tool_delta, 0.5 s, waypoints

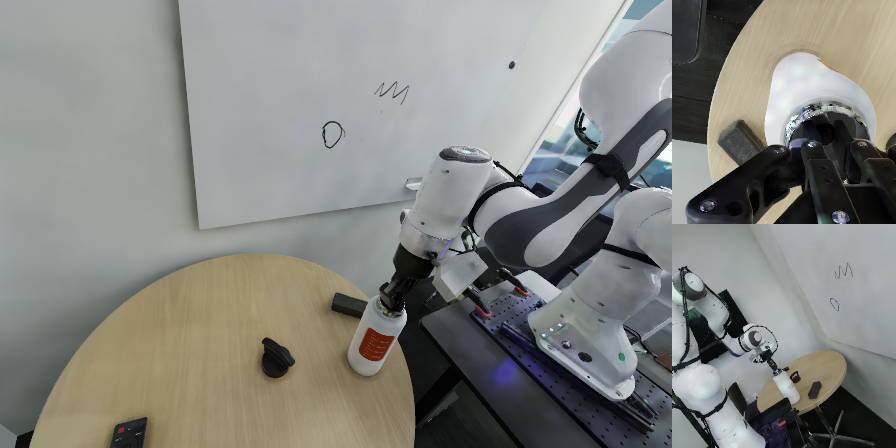R 217 436 384, 0 100 0, -75 0 -66, 17. Camera 655, 12 55 83, 98 -21 0

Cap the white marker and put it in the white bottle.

R499500499500500500515
